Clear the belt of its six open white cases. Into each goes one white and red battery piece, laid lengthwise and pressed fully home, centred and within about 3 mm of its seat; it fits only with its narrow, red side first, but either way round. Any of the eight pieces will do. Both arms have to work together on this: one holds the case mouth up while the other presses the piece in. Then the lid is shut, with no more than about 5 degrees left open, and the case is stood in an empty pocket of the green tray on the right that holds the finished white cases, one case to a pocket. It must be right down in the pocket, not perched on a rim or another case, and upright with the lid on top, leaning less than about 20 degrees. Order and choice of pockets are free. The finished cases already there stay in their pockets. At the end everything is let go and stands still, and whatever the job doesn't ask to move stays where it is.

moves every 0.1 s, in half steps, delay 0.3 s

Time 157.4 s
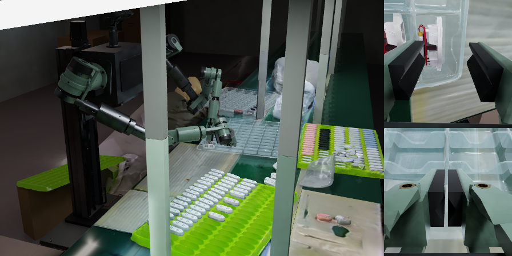C520 R546706746521563575596500473002e460658648 L521702752486592464474462411039e515670841

L500502500498500501500
L501506502
L502508503
L501508502
L502506506
L502502511
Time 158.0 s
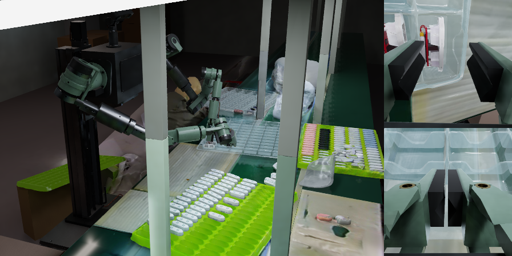C520 R546706746521563575596500473002e460658648 L521702752486592463475461412039e515670842

L503502512506500498500
L504504509511500498500
L502504503506502498500
L501504497
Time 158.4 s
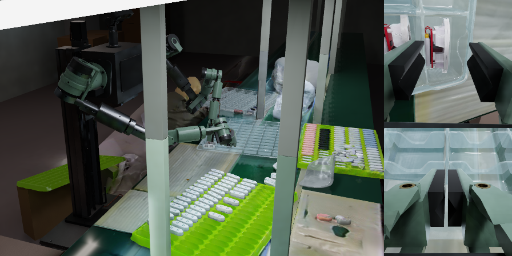C520 R546706746520563575596500473002e460658648 L522703753486592464475461411039e514670843

L500504500e491508494
L502502506e491508497
L502498506
L502494506
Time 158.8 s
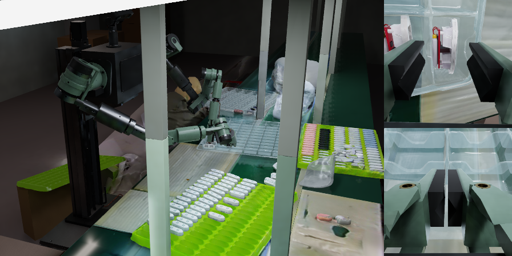C520 R546706746520563575596500473002e460658648 L522704754487594468474465410039e516670841

L502492506
L503492508
L502494511
L502494511
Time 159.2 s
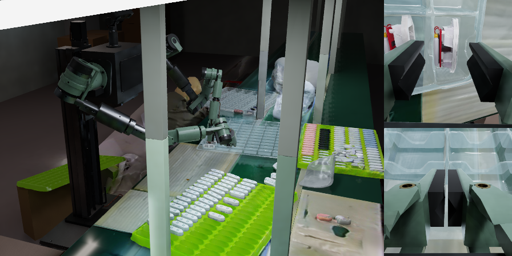C520 R546706746520563575596500473002e460658648 L522703755487594467474465410039e515670841

L504496509
L504498509
L502498511
L501498509
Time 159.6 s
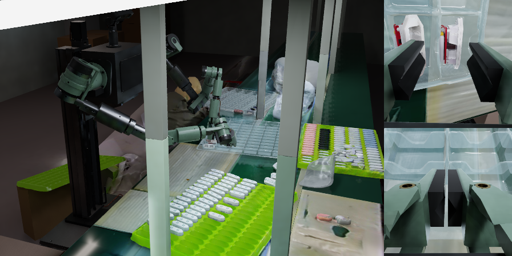C520 R546706746520563575596500473002e460658648 L523702757487594468474465410039e516670842

L501496504e497504495
L501492502e498504489
L500480493
L503470486
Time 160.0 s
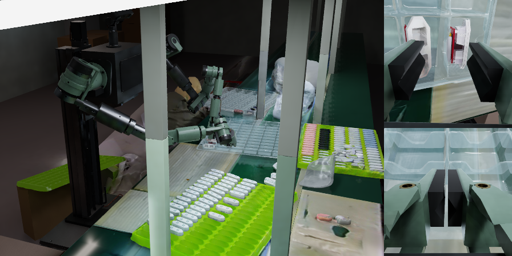C520 R546706746520563575596500473002e460658648 L524701759487594468474466410039e516669843

L495478463499498496500
L484490443498498494500
L481504460
L482514481
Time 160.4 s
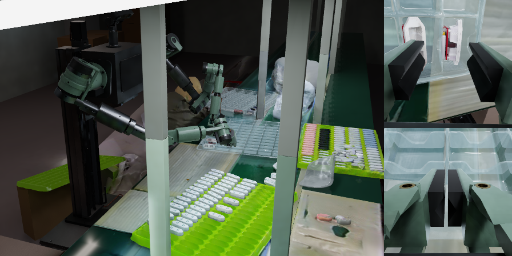C520 R546706746520563575596500473002e460658648 L524697756489594468475467409039e518669838

L490510492
hold
hold
hold
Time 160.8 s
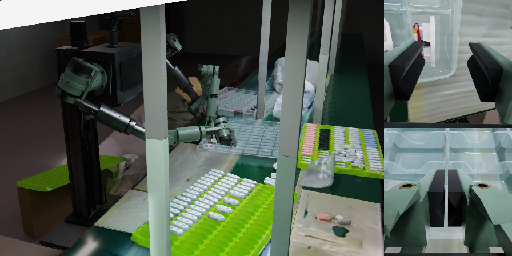C520 R546706746520563575596500473002e460658648 L520698750489594468474466410039e517670832

L496506486499498498500
L491510472
L486512464
L486514461
L492512477
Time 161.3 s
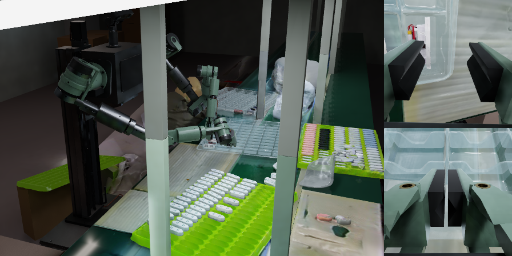C520 R546706746520563575596500473002e460658648 L519699747491594467474466410039e517671830

L498510494
L502508503
L502504506e488508501
L501502504e489508495
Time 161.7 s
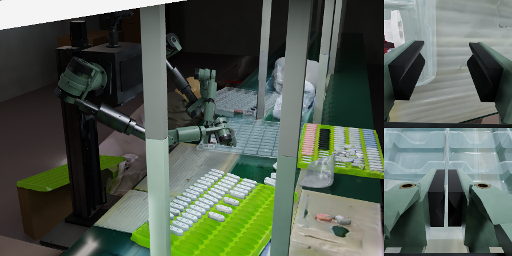C520 R546706746520563575596500473002e460658648 L517702742491594467474465410039e515673827

hold
hold
hold
hold
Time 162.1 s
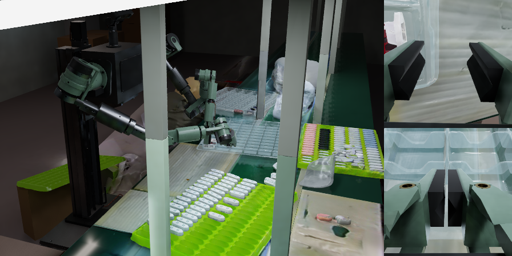C520 R546706746520563575596500473002e460658648 L518702742491594467474465410039e514674827

L501502502
L502506503502500499500
L502510503
L501510502
L501508504
L503506508
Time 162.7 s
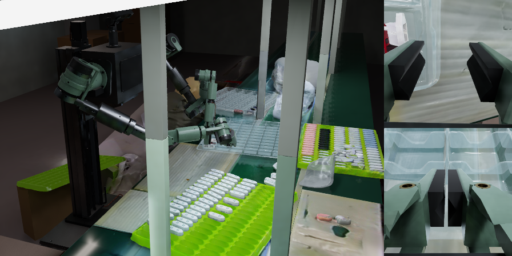C520 R546706746520563575596500473002e460658648 L518703743491594467474466409039e513674827

L503502508
L503498508e492506498
L503494508e492506496
L502492506
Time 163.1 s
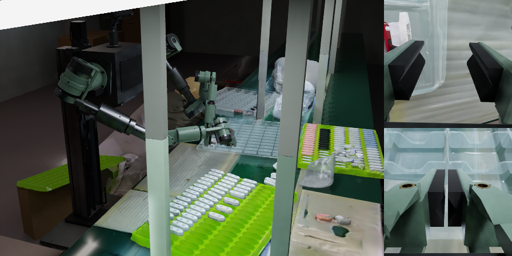C520 R546706746520563575596500473002e460658648 L518705744491594468474466409039e512674829

L503492508
L504492509
L504494509
L503496512
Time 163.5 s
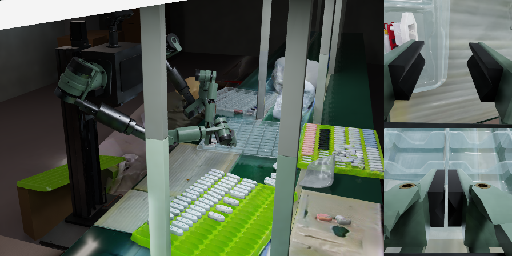C520 R546706746521563575596500473002e460658648 L519703745491594467474466410039e512675829

L503498512
L504498509
L503498508e492506498
L502498506e491506494
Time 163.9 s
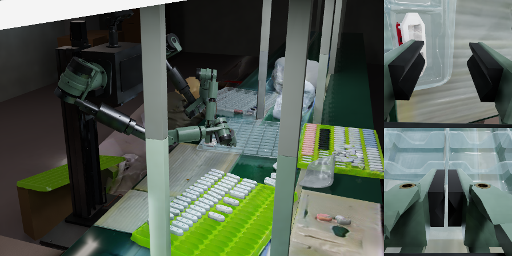C520 R546706746521563575596500473002e460658648 L520702748491594467475466409039e512674829

L499490503
L500484500
L502486503522500493486
L504488509543500486486
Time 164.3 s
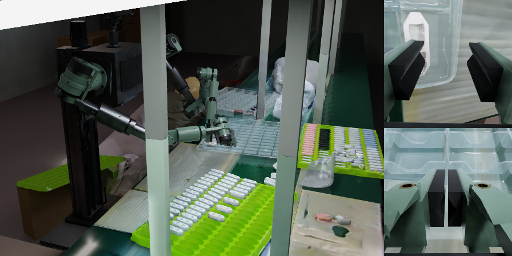C520 R546706746521563575596500473002e460658648 L520701749491594468474467409039e513674827

L508490512562502481490
L509498513577502478500
L507504507552504485500
L502510503523502492500
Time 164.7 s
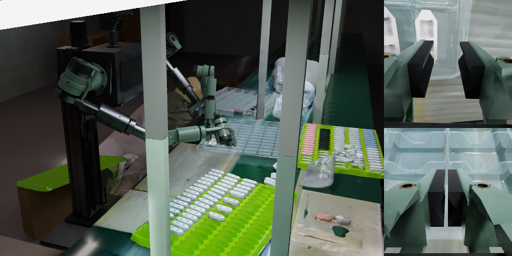C520 R546706746520563575596500473002e460658648 L520699751498600490474490404023e519670815

L501510504509500496500e516484499
Le519486507
hold
hold
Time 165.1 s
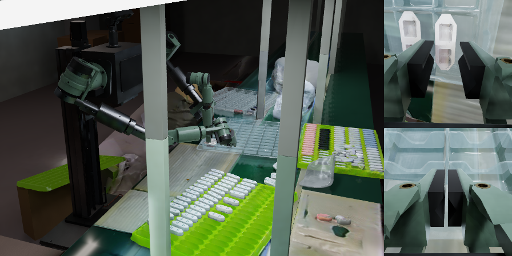C520 R546706746520563575596500473002e460658648 L521701753507597524474525407023e523663795

hold
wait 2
R500500500500500500514 L501500502500500500513
R500500500500500500514 L502502503499500503513
R500500500500500500513 L503504505
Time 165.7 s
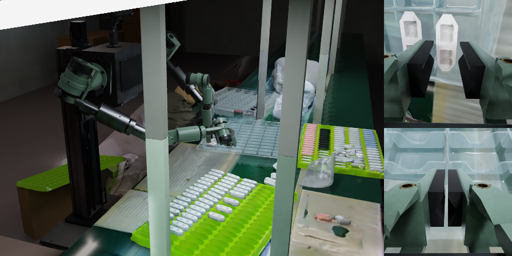C520 R546706746520563575596500473002e460658648 L521701753508597524474525407023e525662796

R500500500500500500505 L503504505500500500494e523484516
R500496500 L501502502500500500493e525478512
R501490502 L503500501500500500494
R503476493
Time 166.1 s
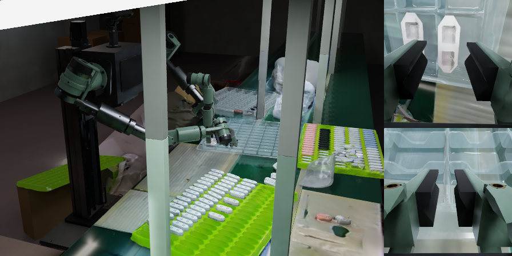C520 R546706746520563575596500473014e460658648 L522702754506597524473525407034e526661797

R503462483
R502456460e511500459 Le516486506
R499456441e508504444 Le519482507
R480468408498502501500
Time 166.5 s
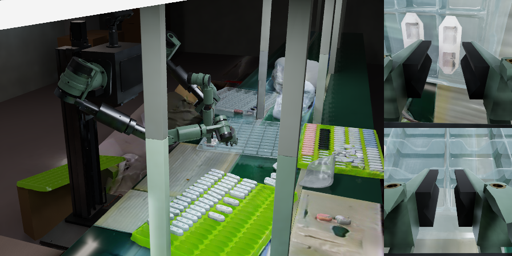C520 R547701745520563575597500474014e461658644 L522702754506597524473525407027e528659799

R462476384498504504500
R448492367493512514500
R439500358488520525500
R437502354481532537500 Le516484506
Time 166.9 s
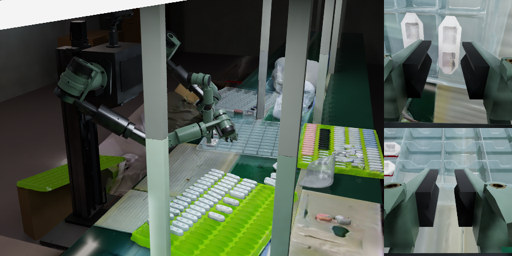C520 R542693726520564574596501473014e460661631 L522702754506597524473524407027e530657799

R437504354477544544500 Le519482507
R440504362475546543500
R443504367474548541500e500496474
R441502364470554539540e498496479
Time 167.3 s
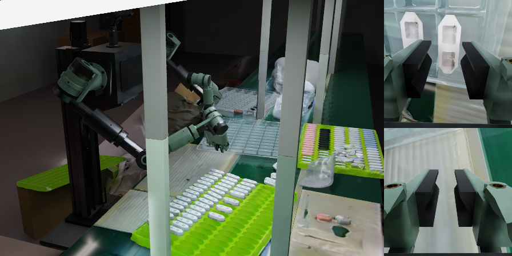C520 R528693696517578560583522448014e455666616 L522702754506597524473525407027e531656800

R436500360468560538540
R437502357467562534540
R438500356466564528531
R441500367467560522519 Le509488503
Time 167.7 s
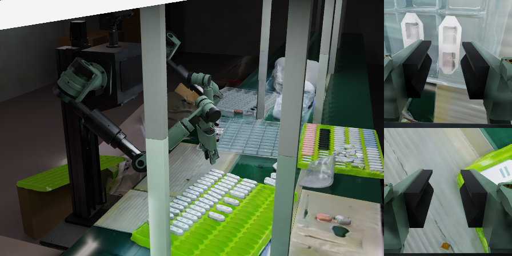C520 R515694666510593535544528415044e454664609 L522702754506597524473525407027e532655800

R444500376469556518510 Le511488505
R460500407476542511500
R471500435483530507500
R485500467492516503500
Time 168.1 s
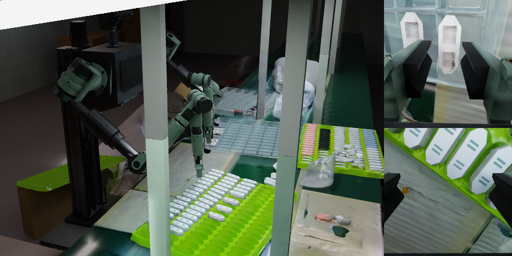C520 R504694640504599511502511401072e454663603 L522702754506597524473525407027e533654800

R497500492
hold
hold
hold
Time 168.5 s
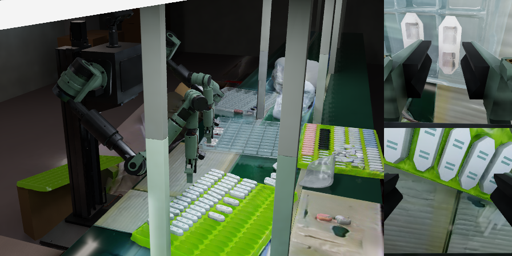C520 R498694628500600500482500402073e453663599 L522702754506597524473525407027e533654800

L501504502
L499508503
L501510502
L500514500
L500512500
L500508500
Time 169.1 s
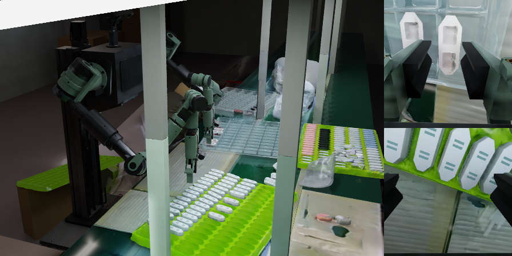C520 R498694628500600500482500402073e452663599 L522703754506597523473524407027e533654801

L500504500
hold
hold
hold
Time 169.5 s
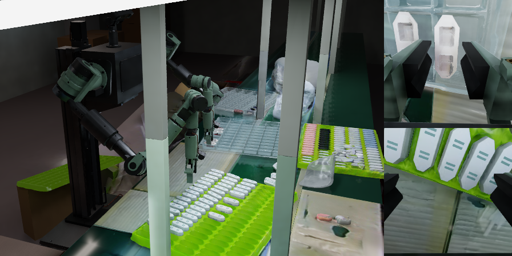C520 R498694628500600500482500402073e452663599 L522705754506597523473524407027e533655802

L501504502
L501506502
L499506503
L500506500
L500504500
hold
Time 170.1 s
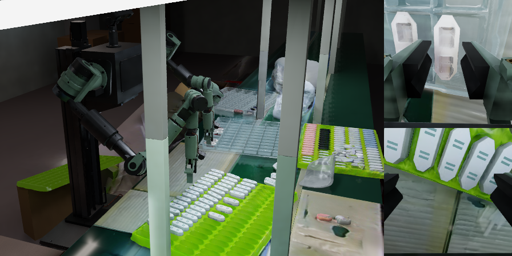C520 R498694628500600500482500402073e452663599 L522705755506597523473524407027e533655802

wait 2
L500500500500500500495
L500500500500500500495
L500500500500500500491
L500500500500500500491
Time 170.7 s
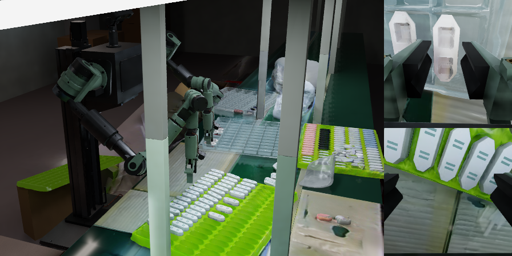C520 R498694628500600500482500402073e452663599 L522706755506597523473524407027e533655803

L500500500500500500495
L500500500500500500495
L500500500500500500495
L500500500500500500506
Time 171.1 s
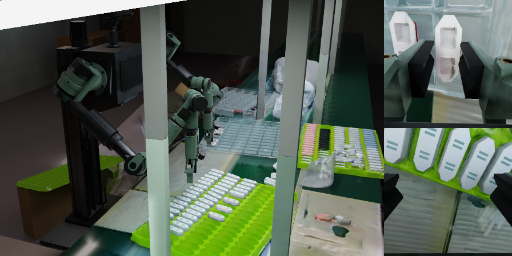C520 R498694628500600500482500402073e452663599 L522706755507597524473524407023e533655803

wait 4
L500500500500500500514
L500500500500500500505
hold
hold
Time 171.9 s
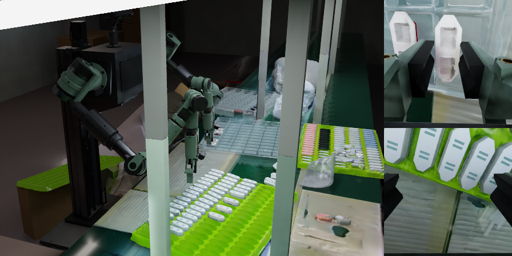C520 R498694628500600500482500402073e452663599 L522706755507597523473524407025e533655803

hold
hold
hold
hold
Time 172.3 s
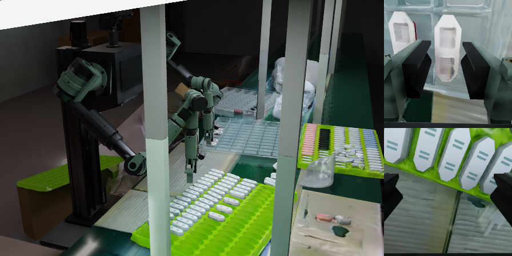C520 R498694628500600500482500402073e452663599 L522706755506597523473524407028e533655802

hold
L499500498
L499492498
L499486498
L501482497
L501478497
L500482500
L500488500
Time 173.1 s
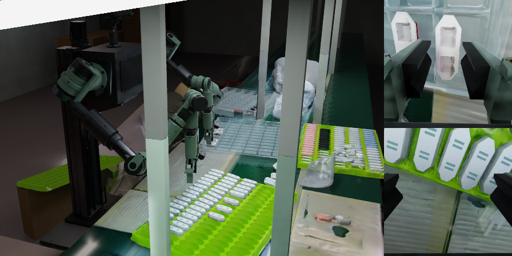C520 R498694628500600500482500402073e452663599 L522704754506597524473525407028e533655802

L500498500
L500504500
hold
hold
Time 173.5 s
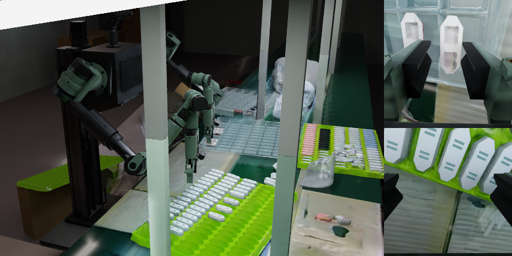C520 R498694628500600500482500402073e452663599 L522701754506597524474524407028e534654800

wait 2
L499502498499502498507
L499500498499502498507
L499500498500500500496
L501500497500500500494
L502500499500500500495
hold
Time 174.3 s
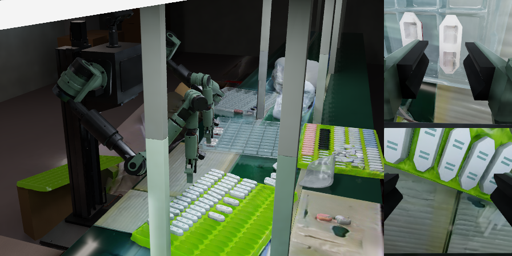C520 R498694628500600500482500402073e452663599 L522702754507597523473524407032e534654800

hold
hold
hold
hold
